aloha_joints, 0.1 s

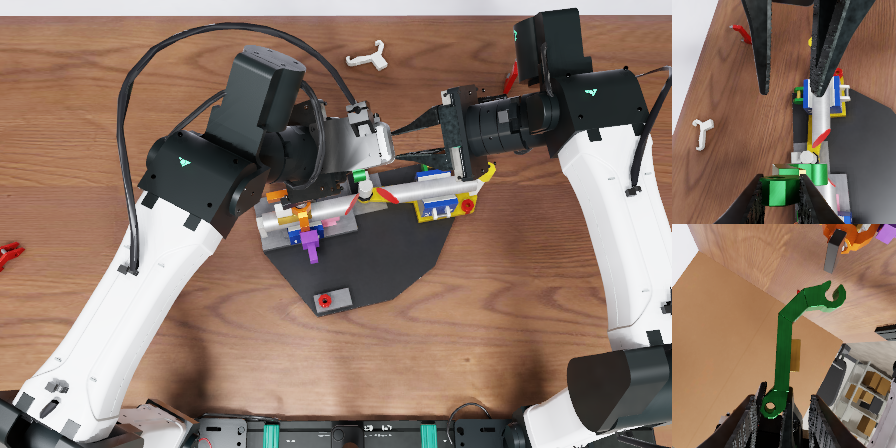R joints 8 100 102 -70 -56 82, 348 -57 306, 9 85 -53, -86 -21 -47, 26. L joints -27 89 94 -52 22 50, 339 6 308, 39 -62 -69, -92 -20 -35, 17. Camera 41 24 908, 32 0 -95, 0 -100 0
[-0.463, 1.561, 1.637, -0.905, 0.392, 0.871, 0.18, 0.148, 1.743, 1.775, -1.227, -0.981, 1.430, 0.28]

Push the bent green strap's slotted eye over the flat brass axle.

[-0.461, 1.567, 1.654, -0.912, 0.398, 0.870, 0.00, 0.114, 1.765, 1.800, -1.227, -0.996, 1.309, 0.29]
